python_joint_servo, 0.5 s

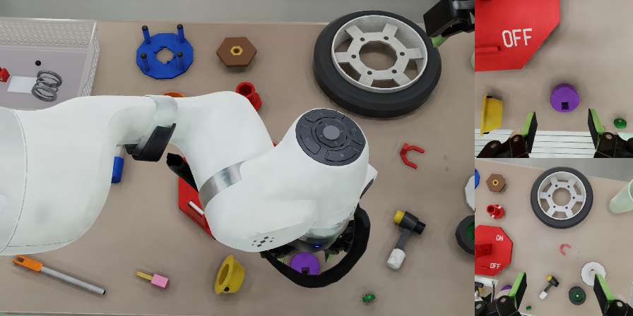R joints 8 -34 8 -132 2 118 7, 443 -279 339, 36 5 -93, 15 -99 0, 82. L joints -23 12 -41 -122 9 131 -72, 248 -97 61, -2 -2 -100, 8 -100 2, 63. Camera -13 -8 861, 47 2 -88, 2 -100 -1
right.servo_j([0.137, -0.601, 0.131, -2.298, 0.035, 2.060, 0.126])
right.gripper.move(0.082)
left.servo_j([-0.394, 0.204, -0.716, -2.127, 0.154, 2.286, -1.248])
left.gripper.move(0.063)

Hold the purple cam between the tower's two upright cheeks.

left.servo_j([-0.442, 0.285, -0.668, -2.157, 0.264, 2.386, -1.343])
left.gripper.move(0.064)
